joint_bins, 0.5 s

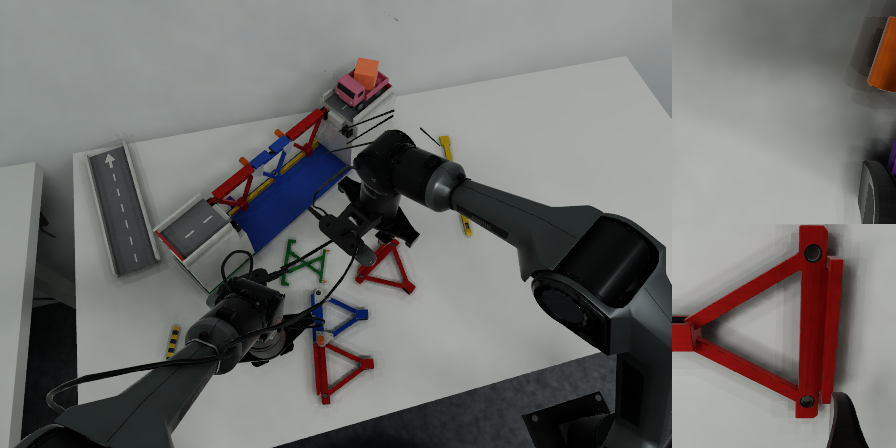R joints 31 123 -96 -2 65 -91, 380 -85 61, 0 0 -100, 85 53 0, 36. L joints -36 106 -55 0 43 -47, 248 118 12, -2 1 -100, 19 -98 -1, 13. Camera 98 54 740, 41 -11 -90, -26 -97 0

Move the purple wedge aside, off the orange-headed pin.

134 118 166 128 103 133 94 128 128 128 128 128 128 0
